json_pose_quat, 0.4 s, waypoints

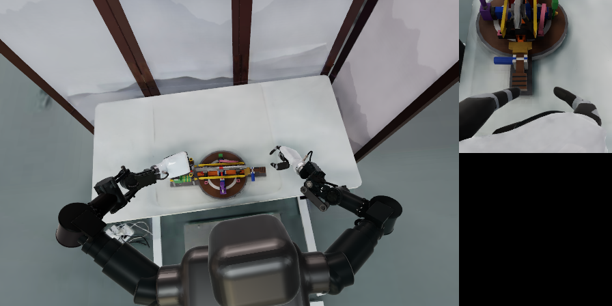R 435 -174 106, 5 73 -68, 100 -4 3, 37, tips -32 127 185, -37 179 193, -34 130 137, -57 133 135, -75 133 133. L 417 187 164, 26 -1 -97, -3 -100 1, 26, tips 47 129 181, 54 170 190, 48 129 136, 70 130 131, 89 132 128. Camera 40 19 1244, 36 -2 -93, -8 -100 -2
{"right": {"position": [0.435, -0.174, 0.106], "rotation": [0.266, -0.658, -0.639, -0.296], "gripper": 0.037, "thumb": [-0.032, 0.127, 0.185], "index": [-0.037, 0.179, 0.193], "middle": [-0.034, 0.130, 0.137], "ring": [-0.057, 0.133, 0.135], "little": [-0.075, 0.133, 0.133]}, "left": {"position": [0.417, 0.187, 0.164], "rotation": [0.005, 0.991, -0.015, 0.132], "gripper": 0.026, "thumb": [0.047, 0.129, 0.181], "index": [0.054, 0.170, 0.190], "middle": [0.048, 0.129, 0.136], "ring": [0.070, 0.130, 0.131], "little": [0.089, 0.132, 0.128]}}

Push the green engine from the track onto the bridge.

{"right": {"position": [0.433, -0.174, 0.105], "rotation": [0.267, -0.659, -0.639, -0.295], "gripper": 0.041}, "left": {"position": [0.414, 0.164, 0.161], "rotation": [0.005, 0.991, -0.016, 0.130], "gripper": 0.031, "ring": [0.069, 0.130, 0.131]}}
